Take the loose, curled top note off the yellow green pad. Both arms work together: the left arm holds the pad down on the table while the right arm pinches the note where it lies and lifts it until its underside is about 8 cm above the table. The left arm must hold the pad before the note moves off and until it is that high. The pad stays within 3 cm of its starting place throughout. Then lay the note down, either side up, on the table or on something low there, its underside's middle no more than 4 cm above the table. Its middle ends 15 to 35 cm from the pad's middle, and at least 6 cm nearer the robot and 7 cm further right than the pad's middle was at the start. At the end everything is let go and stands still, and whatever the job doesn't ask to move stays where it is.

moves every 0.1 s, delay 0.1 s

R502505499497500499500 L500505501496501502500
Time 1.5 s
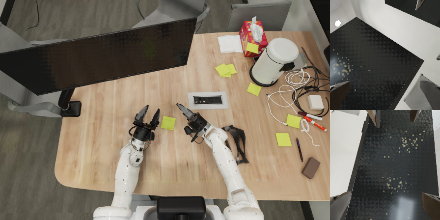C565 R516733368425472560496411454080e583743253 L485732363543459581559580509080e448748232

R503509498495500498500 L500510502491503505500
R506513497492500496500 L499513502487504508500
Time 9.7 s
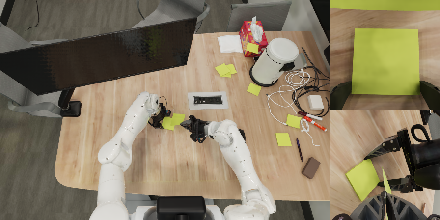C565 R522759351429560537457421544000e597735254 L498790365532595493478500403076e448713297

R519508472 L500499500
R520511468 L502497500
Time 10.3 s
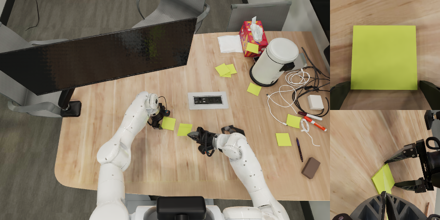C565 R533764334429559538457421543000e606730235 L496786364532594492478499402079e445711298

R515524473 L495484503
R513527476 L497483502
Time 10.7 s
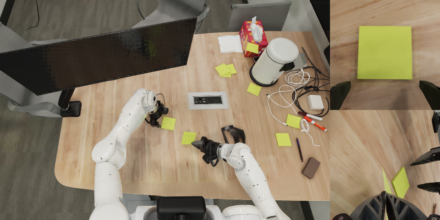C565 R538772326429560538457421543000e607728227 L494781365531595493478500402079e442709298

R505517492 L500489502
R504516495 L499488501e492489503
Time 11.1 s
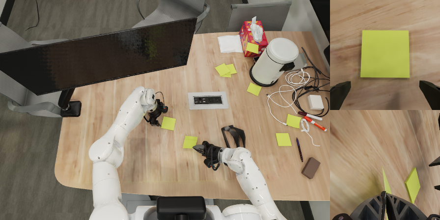C565 R539778325429560538456421544000e607728224 L493777365532595493478500402079e439706299

R501511496 L499492501
R501510497 L500493501
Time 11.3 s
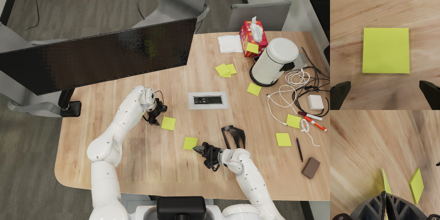C565 R539780324429560538456421544000e606729224 L492776366531595493478500402079e439705299

R500510498e502498502 L501493501
R501510498e503498503 L501493500
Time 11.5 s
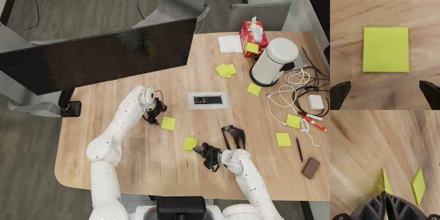C565 R539781324429559538458421544000e606728224 L492775366531595493478500402079e438705299

R503511499 L501493500e495489503
R503511499 L500493501e495488503
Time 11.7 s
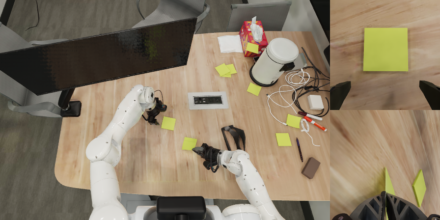C565 R539782324429559538457421543001e607728224 L493774365533594492478499402079e438703300

R502507499 L498495502
R502505499 L501497501
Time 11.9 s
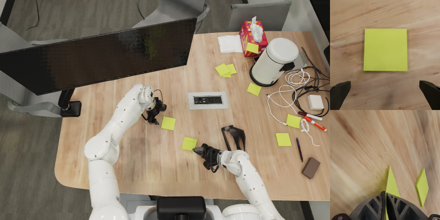C565 R539783324429559538457421543001e606729224 L492774366531595493478500402079e437702300

R502504499 L502498500
R502504499 L502498500
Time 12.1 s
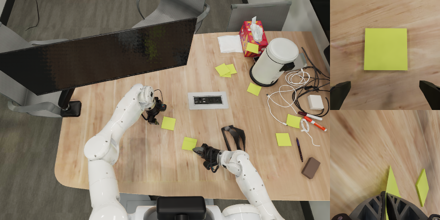C565 R539783324429559538457421544001e606729224 L492773366531595493478500402079e437702300

R502504499 L502498500
R501504499 L502498500
R501503499
R501502499
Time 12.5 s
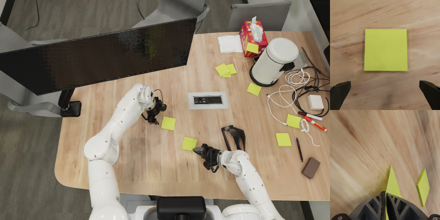C565 R539783324429559538457421544001e606729224 L492773366532595493478500402079e437702300

hold
hold
R501501500499500500524
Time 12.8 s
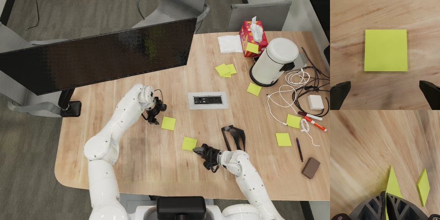C565 R539783324429560538457421544001e606729224 L492773366532595493478500403079e437702300

R501501500499500500524
R498496502501500501516
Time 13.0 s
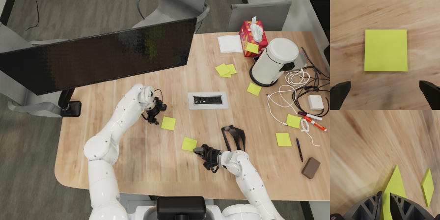C565 R540785323430561537456422545022e606729224 L492773366532595493478500403079e437702300

R498496502
R498497501
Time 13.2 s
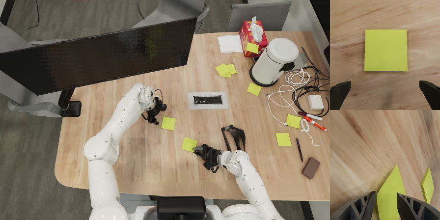C565 R540785323429561537456422545024e606729224 L492773366532595493478500403079e437702300

R499498501
R499498501
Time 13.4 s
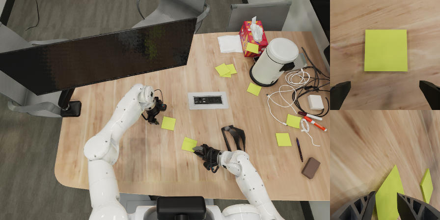C565 R540785323429560537456422545024e606729224 L492773366532595493478500403079e437702300

R507497497
R514496493
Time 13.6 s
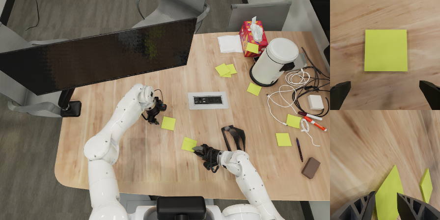C565 R541783323429559538457421544024e607728224 L492773366532595493478500403079e437702300

R522490487
R524482484
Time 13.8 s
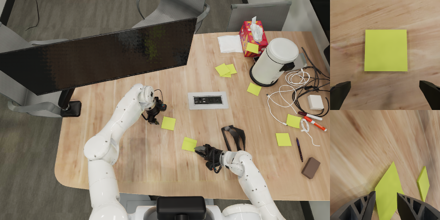C565 R544781322429559538458421544024e609725222 L492773366532595493478500403079e437702300

R520476486e523467491
R514475487e522467494
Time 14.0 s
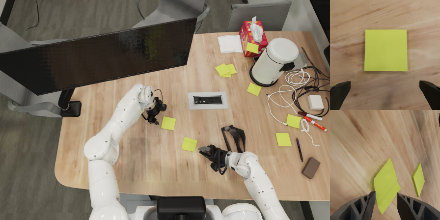C565 R548775320429559538458420544024e613719220 L492773366532595493478500403079e437702300

R508487491
R503500493
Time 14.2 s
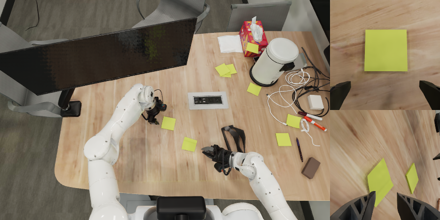C565 R550771318429559538457421544024e616715219 L492773366532595493478500403079e437702300

R501503496
R501502498
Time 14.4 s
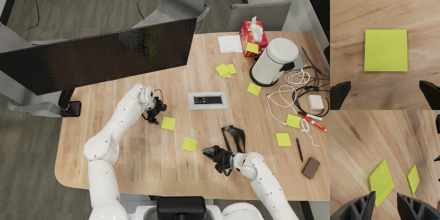C565 R550771318429560537457421544024e616714219 L492773366532595493478500403079e437702300

R501502499
hold
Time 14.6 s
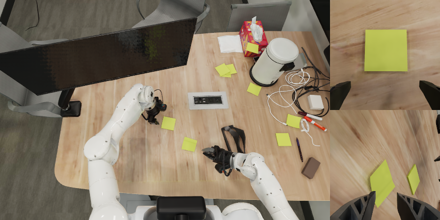C565 R550771318429560537457421544024e616714219 L492773366532595493478500403079e437702300

hold
hold
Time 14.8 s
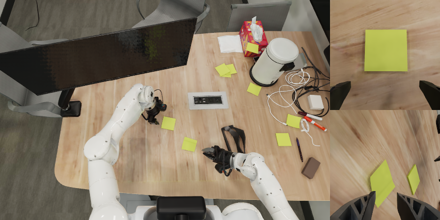C565 R550771318429560537457421544024e616714219 L492773366532595493478500403079e437702300

hold
hold
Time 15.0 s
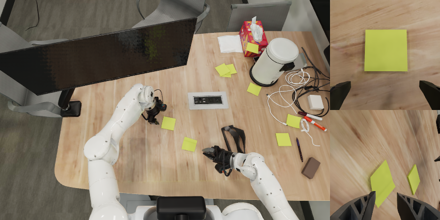C565 R550771318429560537457421544024e616714219 L492773366532595493478500403079e437702300

hold
hold
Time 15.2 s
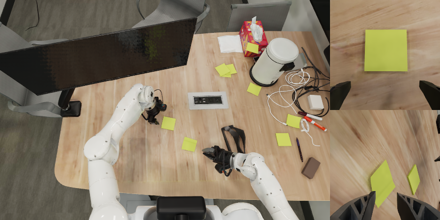C565 R550771318429560537457421544024e616714219 L492773366532595493478500403079e437702300

hold
hold
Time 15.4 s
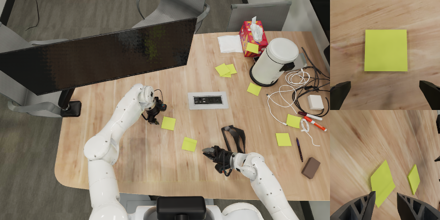C565 R551771318429560537457421544024e616714219 L492773366532595493478500403079e437702300

hold
hold
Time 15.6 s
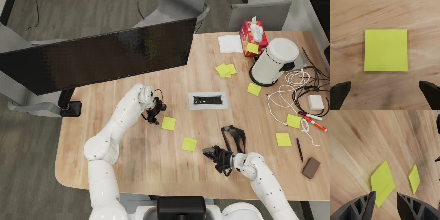C565 R551771318429560537457421544024e616714219 L492773366532595493478500403079e437702300

done
